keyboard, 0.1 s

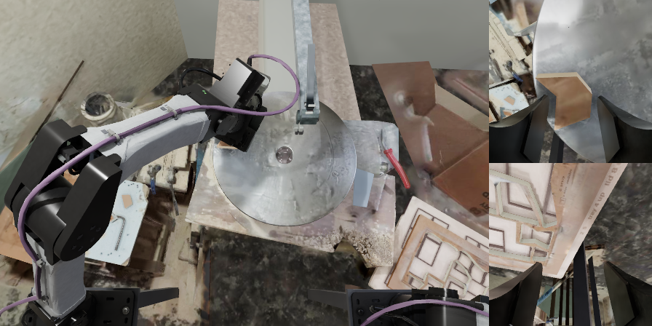R 600 989 -96, 3 100 0, -23 1 -97, 70. L -21 719 314, 21 90 38, 87 0 -50, 55. Camera 738, 0 95 32, 100 0 0

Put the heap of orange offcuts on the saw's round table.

L> a12 r21 s3
